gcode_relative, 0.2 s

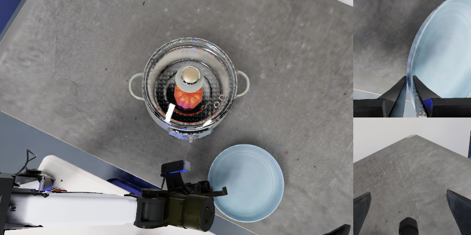R 213 -403 232, 86 -37 -35, -47 -85 -25, 88. L 182 -118 83, 33 -45 -83, 49 -67 56, 5. Camera 211 -13 805, 15 7 -99, 42 -91 0

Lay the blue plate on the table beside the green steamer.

T2 G91 G1 X4.4 Y11.6 Z40.8 A0.1 B-0.4 C1.1 S0.0
